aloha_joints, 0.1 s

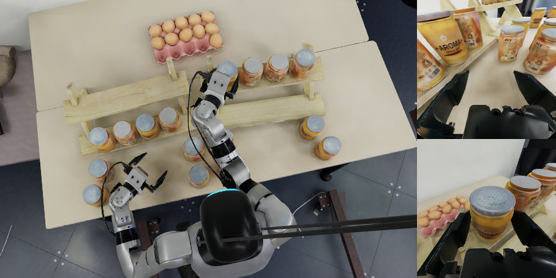R joints -83 14 -16 36 8 33 -66, 458 -83 192, 79 -53 -31, -56 -83 -3, 64. L joints 1 39 12 -8 -22 3 -53, 257 176 57, 63 -72 -30, -77 -63 -10, 82. Camera 12 48 1270, 24 -4 -97, -17 -99 0
[0.022, 0.674, 0.213, -0.142, -0.385, 0.052, -0.929, 1.00, -1.453, 0.250, -0.282, 0.634, 0.140, 0.582, -1.148, 0.78]

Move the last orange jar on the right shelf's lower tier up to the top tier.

[0.022, 0.674, 0.213, -0.142, -0.385, 0.052, -0.929, 1.00, -1.432, 0.258, -0.244, 0.636, 0.111, 0.564, -1.136, 0.34]
